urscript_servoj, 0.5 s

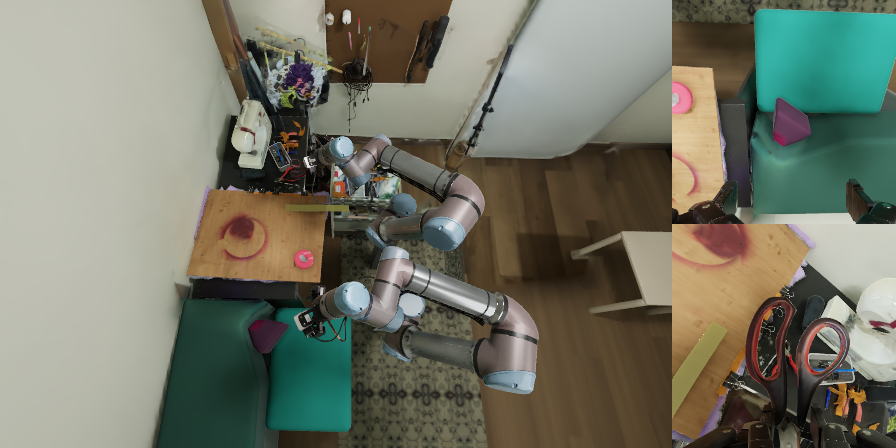R joints 51 -117 131 -137 -87 -246, 413 -361 289, 45 -31 -84, 36 -80 49, 32. L joints 73 -125 112 -101 -80 -15, 374 281 404, 44 4 -90, -3 100 3, 87. Camera 284 394 1450, 1 -38 -93, -100 -2 0
servoj([0.8819, -2.0454, 2.2841, -2.3928, -1.5213, -4.3000]) # right
rq_move(162) # right
servoj([1.2751, -2.1854, 1.9627, -1.7667, -1.4040, -0.2704]) # left
rq_move(1) # left

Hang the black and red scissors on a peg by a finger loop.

servoj([0.7766, -2.1062, 2.2891, -2.3918, -1.4816, -4.2873]) # right
rq_move(255) # right
rq_move(0) # left
